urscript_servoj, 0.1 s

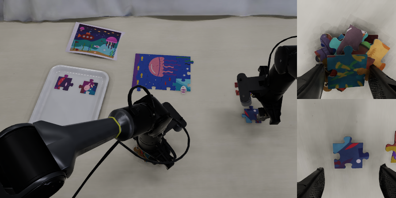R joints -20 111 -70 -2 53 -88, 354 -308 58, 0 -3 -100, 100 0 0, 63. L joints -54 119 -77 -2 54 1, 235 -2 32, 0 2 -100, -79 -61 -1, 56. Camera 4 -1 754, 47 0 -88, 1 -100 0
servoj([-0.3453, 1.9430, -1.2254, -0.0317, 0.9297, -1.5405]) # right
rq_move(94) # right
servoj([-0.9425, 2.0736, -1.3501, -0.0267, 0.9351, 0.0156]) # left
rq_move(112) # left

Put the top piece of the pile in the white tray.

servoj([-0.9413, 2.0792, -1.3679, -0.0258, 0.9478, 0.0155]) # left
rq_move(113) # left
